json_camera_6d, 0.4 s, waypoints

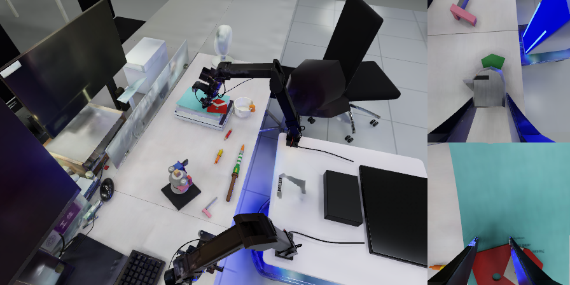R -39 -206 1312, -34 53 78, 38 -68 63, 52. L -36 427 928, 17 17 97, 93 30 -21, 46. Camera 1023, 0 -62 -79
{"right": {"position": [-0.039, -0.206, 1.312], "rotation": [-0.860, -0.509, -0.035, 0.379, -0.682, 0.626], "gripper": 0.052}, "left": {"position": [-0.036, 0.427, 0.928], "rotation": [0.327, -0.939, 0.104, 0.930, 0.300, -0.215], "gripper": 0.046}}

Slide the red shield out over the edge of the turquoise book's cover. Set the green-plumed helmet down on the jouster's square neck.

{"right": {"position": [-0.026, -0.189, 1.303], "rotation": [-0.871, -0.492, -0.007, 0.380, -0.681, 0.625], "gripper": 0.052}, "left": {"position": [-0.031, 0.422, 0.926], "rotation": [0.310, -0.947, 0.085, 0.933, 0.286, -0.218], "gripper": 0.000}}
